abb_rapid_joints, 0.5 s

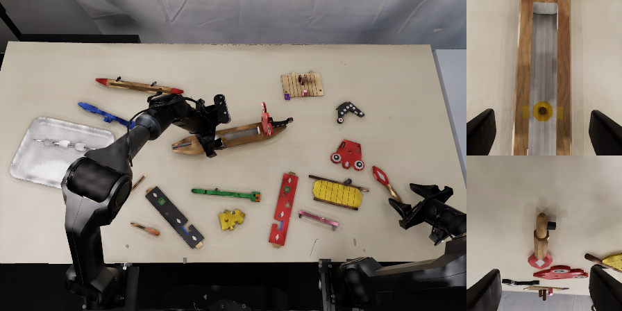R joints -71 111 -46 53 59 36, 217 -477 46, 60 38 -70, -55 84 -2, 68. L joints -24 122 -84 -36 44 76, 391 23 60, 10 -48 -87, -97 -22 1, 69. Camera 7 2 933, 34 -2 -94, 0 -100 2
T_ROB_R: MoveAbsJ [-71.3,111.2,-45.8,52.7,58.5,36.3], vmax, fine, tool0;
T_ROB_R: g_MoveTo 68.0;
T_ROB_L: MoveAbsJ [-24.2,121.9,-83.7,-35.9,44.3,76.3], vmax, fine, tool0;
T_ROB_L: g_MoveTo 68.7;

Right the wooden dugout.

T_ROB_R: g_MoveTo 69.3;
T_ROB_L: MoveAbsJ [-26.1,126.8,-86.1,-38.1,41.5,77.6], vmax, fine, tool0;
T_ROB_L: g_MoveTo 69.5;
